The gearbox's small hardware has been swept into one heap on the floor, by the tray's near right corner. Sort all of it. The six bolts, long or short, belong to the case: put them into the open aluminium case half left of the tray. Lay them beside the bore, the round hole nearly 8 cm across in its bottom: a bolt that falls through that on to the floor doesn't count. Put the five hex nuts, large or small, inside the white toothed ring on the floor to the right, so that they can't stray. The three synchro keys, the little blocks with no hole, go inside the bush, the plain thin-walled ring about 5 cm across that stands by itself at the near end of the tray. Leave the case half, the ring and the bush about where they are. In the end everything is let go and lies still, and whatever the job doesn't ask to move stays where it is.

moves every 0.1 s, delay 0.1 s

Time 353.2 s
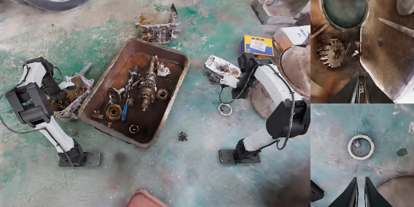C562 R601695360500600499545501589012 L378707356506596473580479444009

L499531490491499501492
L499519495497499501492
L500512496
L500504497
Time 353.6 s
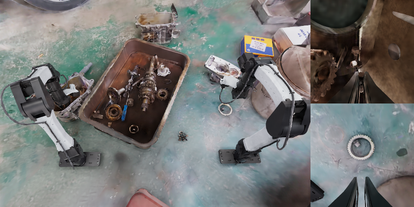C562 R601695360500600499545501589012 L377718353506592462580472447009

L501501498
hold
L500499498
L500499498
L500499498
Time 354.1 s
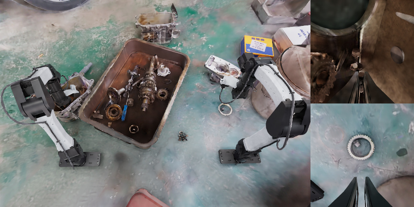C562 R601695360500600499545501589012 L377719353506592462580472447009

L500498499
L500497500
L500497500
L500497501
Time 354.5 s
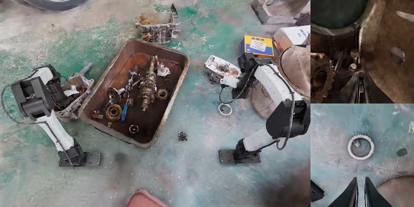C562 R601695360500600499545501589012 L377720352507592461580472448009

L500497501
L500497501
L500497501
R496501498500501500524 L500497501501500501514
R492502496500503501524 L500497501501500501509
R482505489501507502512 L499493501501500501506
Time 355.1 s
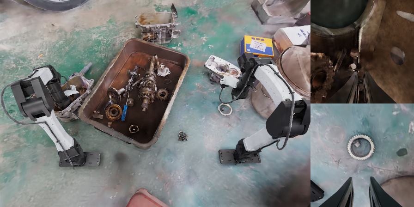C562 R601695360500600499545501589030 L377720352506592461581472448016

R472508483502510502500 L499489501
R458511476504516504500 L499477504504500501500
R449514472504521506500 L499466507507500501500
R441517467503526508500 L497453517517500502500
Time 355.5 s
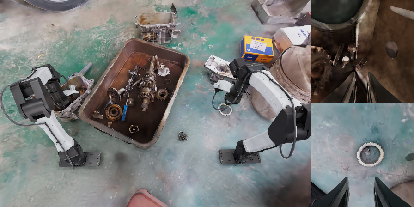C562 R591698355499600503550498586036 L378716352506592462581473448018

R437519464503530509500 L496446523523500503500
R435520462502533510500 L498446521523501502500
R437520461501535510500 L499449519520501500500
R439520462500537510500 L500460515516501498500
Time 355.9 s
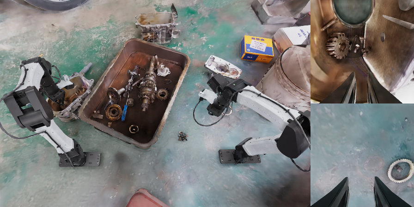C562 R569704343492599510565497576036 L376700357499599484582492444018

R441520463500537510500 L500467513513502498500
R447519467500536509500 L501477509509502498500
R453521470499535507500 L502482508507502498500
R462523476498531504500 L502488506504502497500
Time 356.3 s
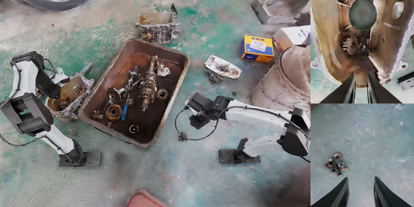C562 R547708330482597515582506557036 L375691360497600496583500443018

R468522481499528503500 L501491505503502497500
R478523491500522500500 L501493504503502498500
R484523498502517498500 L501494504502501498500
R490519504502511498500 L501494504502501498500
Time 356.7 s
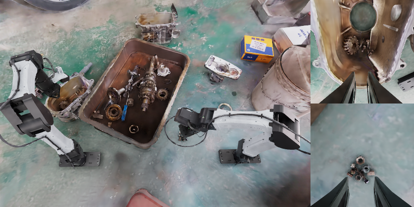C562 R537716323484597517592508538036 L376689361498600498582500443018

R493513506503507498500 L501494504502501498500
R495506506502505499500 L500496503
R496503504502503499500 L500498502
R495500504
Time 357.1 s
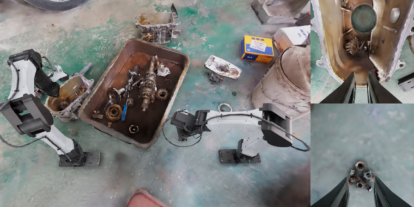C562 R536720323488598519595505532036 L376688361499600500582501443018

R494500504
R494500504
R494500504 L500502500
R494498503 L500502500
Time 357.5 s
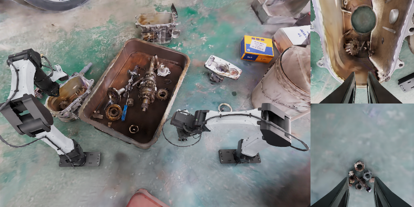C562 R536721323489598519595504531036 L376687362499600500582501442018

R495497502 L500502500
R497498501 L500502500
L500502500
L500502500
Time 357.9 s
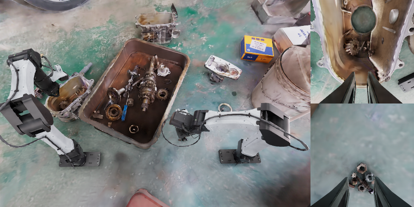C562 R535720324489597521595505530036 L376687362499600500582501442018

L500502500
L500502500
R499507502501500499492 L500502500
R500514505502500497492
R501519505502500495495
R503521505501501494500
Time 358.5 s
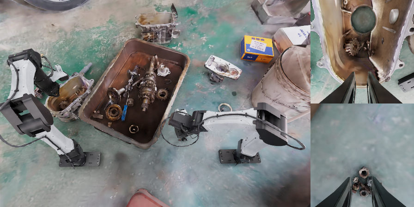C562 R534723325489597522595504530029 L376688362500600500582500442018

R503517504501500495500
R503514503501500496500
R503507502
R503504501
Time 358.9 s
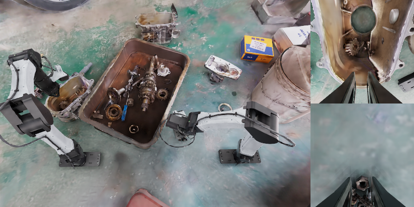C562 R534728326494597523595499530028 L376688362500600500582500442018

R503502500
R503501500
R503502500
R503502500
R503502500
R503502500
R503501500
R503501499
R502501499
R502501500
R502501500
R502501499500500499472
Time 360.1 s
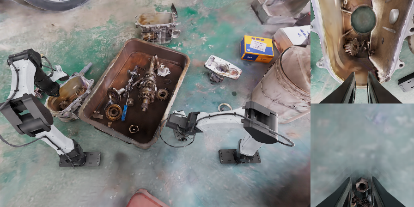C562 R534728326494597524595499530028 L376688362500600500582500442018

R502501499500500499472
R502501499500500499486
R502501499500500499486
R502501499499500499486
R502501499
hold
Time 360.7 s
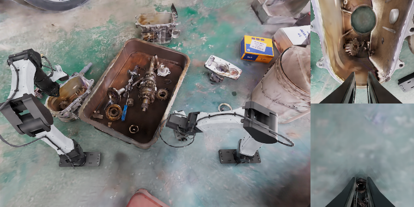C562 R534728326495597524595498530016 L376688362500600500582500442018

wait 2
R498491501501500503490
R495482501502500506490
R494470502504499510490
R491458504505499514490
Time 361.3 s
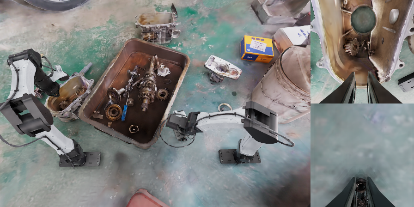C562 R534727326494597524595499530016 L376688362500600500582500442018

R497461505505499512490
R503470505504499508490
R519484509501499503490
R533494514499499499490
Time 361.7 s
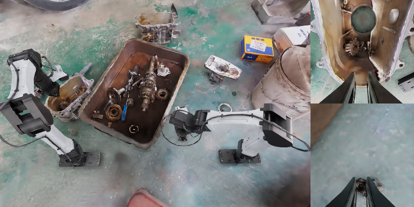C562 R533717327483595528595508531016 L376688362500600500582500442018

R550497521497499498490
R558496523496498498490
R565494525495497498490
R566494525495495498490
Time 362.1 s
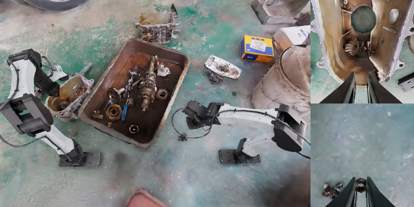C562 R551717336490596525597503526016 L376688362500600500582500442018

R567496525495493497490
R566497524495491497490
R564497524495490498490
R562497524495489498490
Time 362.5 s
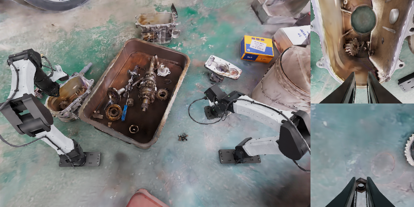C562 R577716346498598518598499521016 L376688362500600500582500442018

R554496523497489499490
R546494525498489499490
R535494525499490500490
R529497524499491501490
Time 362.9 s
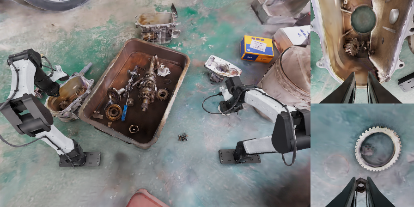C562 R597718352502599510597496523016 L376688362500600500582500442018

R516507518498493502490
R507514514496494502490
R500512512498496503490
R499507513500498503490
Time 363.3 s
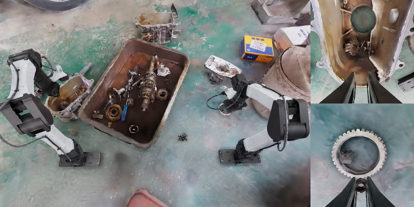C562 R604723354503600501596496529016 L376688362500600500582500442018

R498499514503499503490
R498495514504500503490
R498493514505500503490
R498493514505500503490
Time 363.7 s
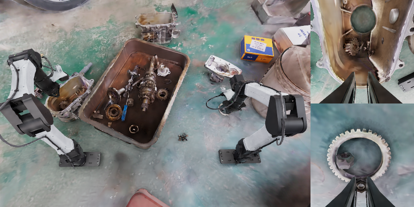C562 R604725354504600498595497531016 L376688362500600500582500442018

R498493513505500503490
R498493513505500503490
R498495510504501503490
R498496506502500502490
R499498503
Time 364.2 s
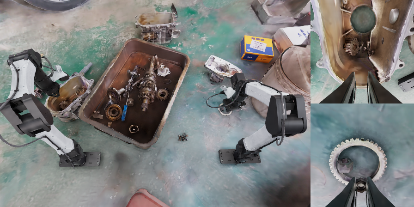C562 R603724357502600502595498530016 L376688362500600500582500442018

R500498502
hold
hold
hold
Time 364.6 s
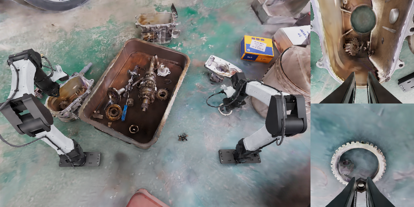C562 R603723358501600503595499531016 L376688362500600500582500442018

hold
R500506499498501500490
R500512499497500500490
R500514499496500500490
R500513499496500500490
R500508499498501500514
R500504500499501500509
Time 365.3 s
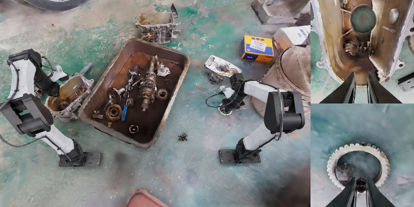C562 R603727357501600499595500531016 L376688362500600500582500442018

R500494503503500500506
R500486505507500500500
R500474507511500500500
R499464507515500500500
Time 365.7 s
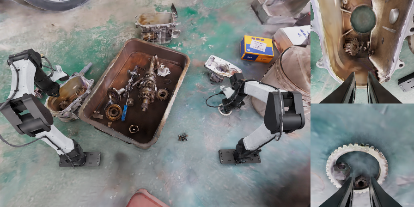C562 R603725358501600502595499531025 L376688362500600500582500442018

R493468501512500501506
R487477494508500501506
R471491482501500502500
R458500474497500502500
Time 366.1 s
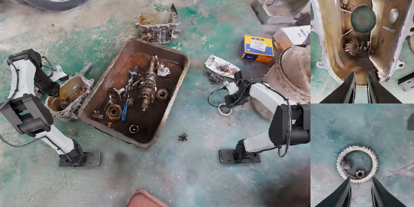C562 R601715360500599515595495531030 L376688362500600500582500442018

R445504463495501503500
R439506455494503503500
R436504451495505503500
R436503452495507503500
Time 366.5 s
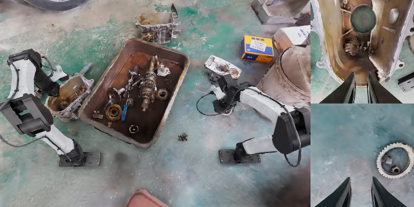C562 R581713351495599513592499539030 L376688362500600500582500442018

R438504452494509503500
R439504453494510502500
R441503459495510502500
R443500465496510502500
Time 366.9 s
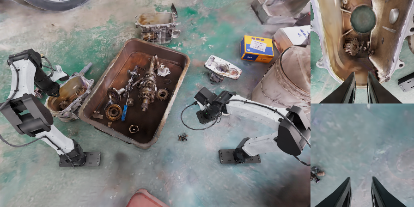C562 R559714335492599508591504542030 L376688362500600500582500442018

R451500471497509502500
R458502475497508502500
R470510482497507499500
R478517488497506497500
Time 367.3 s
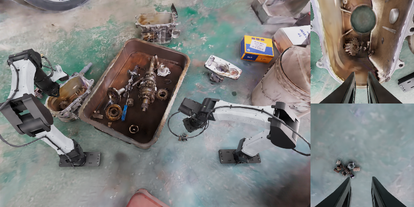C562 R543714326490599505592507539030 L376688362500600500582500442018

R488518493498505496500
R494515495498504496500
R496508497500503498500
R496504498
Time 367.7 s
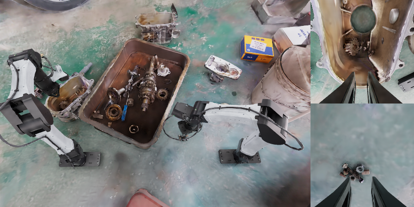C562 R539719324494600502594505535030 L376688362500600500582500442018

R497502497
R498502497
R498502497
R499502499
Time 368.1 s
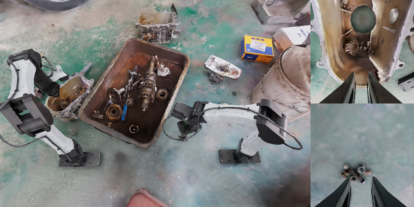C562 R539719323494600502594505534030 L376688362500600500582500442018

R500502500
R501502501
hold
hold
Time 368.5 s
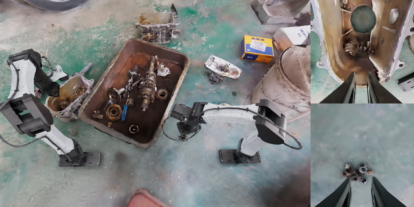C562 R538719323494600502594505534030 L376688362500600500582500442018

hold
hold
hold
hold
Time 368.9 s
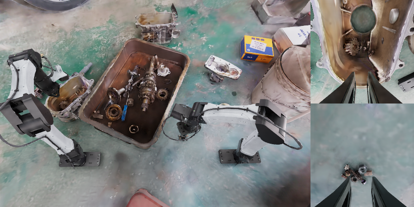C562 R538719323494600503594504534030 L376688362500600500582500442018

R502508499499499498494
R503515499498499495494
R504521498497500493500
R503522499497499494500
R501517500498500496500
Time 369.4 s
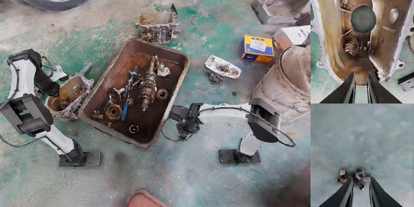C562 R539724323500600501594500534025 L376688362500600500582500442018

R501512500498500497500
R501507500
R500503500
hold
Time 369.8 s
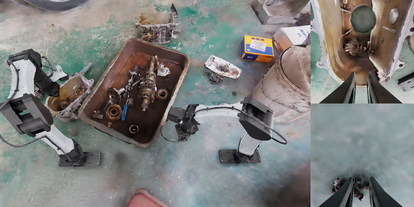C562 R539728323503600500594497534025 L376688362500600500582500442018

hold
R500500500500500500476
R500500500500500500476
R500500500500500500487
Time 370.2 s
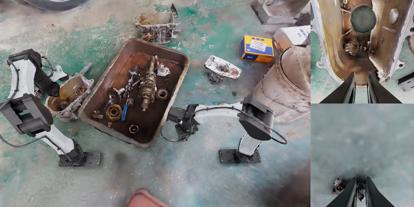C562 R539728323503600500594497534015 L376688362500600500582500442018

R500500500500500500487
R500500500500500500487
hold
R498491501501500503490
R496483502502500506490
R494470503504500510490
R493459503506499513490
R498460505506500512490
